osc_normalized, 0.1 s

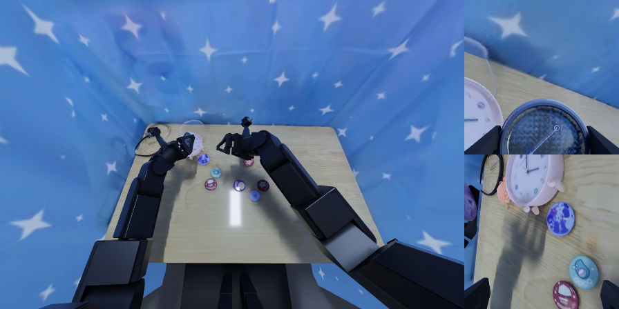R 509 41 142, 25 72 -65, 15 -69 -71, 75. L 556 193 146, 87 -41 -28, -16 -76 62, 57. Base. Camera 218 27 612, 50 -1 -87, -1 -100 1

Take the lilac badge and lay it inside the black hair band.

[-0.010, 0.044, -0.032, -0.075, -0.061, 0.050, -0.53, -0.005, 0.076, -0.059, 0.046, 0.090, 0.060, 0.68, 0.000, 0.000, 0.000]
